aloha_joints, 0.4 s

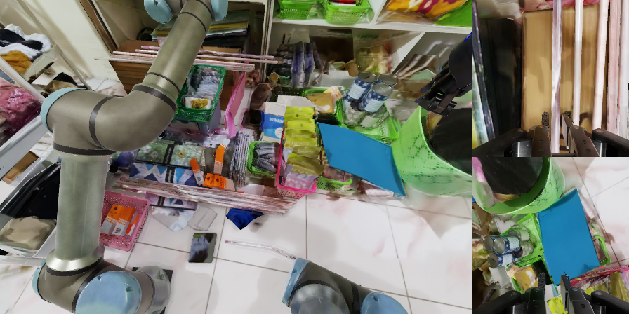R joints 69 -120 100 -101 -95 -81, 391 -338 485, 43 -26 -87, -74 45 -50, 20. L joints 75 -39 26 -96 -88 -97, 901 221 307, 33 -4 -94, -94 11 -33, 18. Camera 77 0 750, 51 6 -86, 7 -100 -3
[1.314, -0.687, 0.451, -1.680, -1.529, -1.686, 0.21, 1.200, -2.095, 1.750, -1.755, -1.658, -1.409, 0.23]

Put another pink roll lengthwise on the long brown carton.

[1.293, -0.757, 0.509, -1.667, -1.520, -1.707, 0.21, 1.200, -2.095, 1.750, -1.755, -1.658, -1.409, 0.23]
